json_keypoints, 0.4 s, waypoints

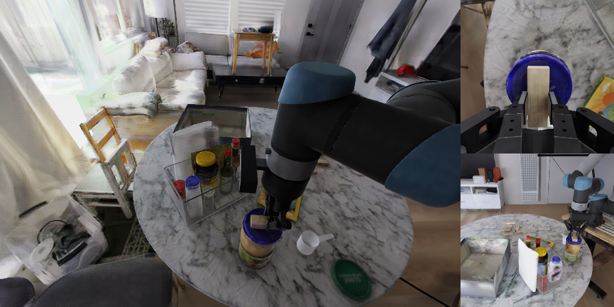R 468 172 163, 0 0 -100, 74 -67 0, 22. Camera 359 396 516, 59 -51 -63, -62 -78 6
{"arm": {"points": [468.3, 172.5, 282.6, 452.3, 186.3, 162.6, 483.8, 158.0, 162.6]}}

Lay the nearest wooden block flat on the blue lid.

{"arm": {"points": [468.8, 172.6, 282.6, 445.7, 192.2, 162.6, 490.4, 152.1, 162.5]}}
